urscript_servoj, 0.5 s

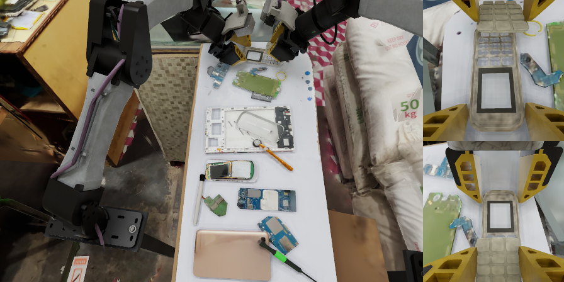R joints 31 144 128 -42 -27 -46, 477 17 70, 17 63 -76, 99 -13 11, 36. L joints -16 154 135 -58 49 79, 497 91 29, -6 -77 -63, -99 14 -8, 50. Camera -55 58 552, 45 14 -88, 15 -99 -8
servoj([0.5452, 2.5145, 2.2352, -0.7316, -0.4753, -0.7985]) # right
rq_move(159) # right
servoj([-0.2719, 2.6919, 2.3562, -1.0036, 0.8604, 1.3711]) # left
rq_move(119) # left

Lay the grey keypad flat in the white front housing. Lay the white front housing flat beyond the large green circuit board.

servoj([0.5450, 2.5931, 2.3199, -0.7454, -0.4876, -0.7790]) # right
rq_move(169) # right
servoj([-0.2713, 2.7006, 2.3626, -0.9996, 0.8561, 1.3705]) # left
rq_move(132) # left
